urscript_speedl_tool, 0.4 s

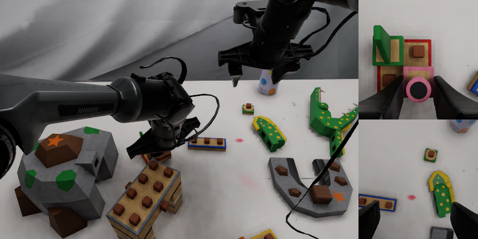R 143 278 419, 0 93 36, 100 -1 3, 75. L -59 430 368, -16 92 35, 87 -3 49, 31. Camera 471, -3 68 73, 100 5 0

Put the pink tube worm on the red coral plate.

speedl(in_tool([0.000, 0.000, 0.000, 0.00, 0.00, 0.00]), a=5) # right
rq_move(61) # right
speedl(in_tool([-0.023, -0.017, 0.039, 0.10, -0.05, 0.03]), a=5) # left
rq_move(206) # left
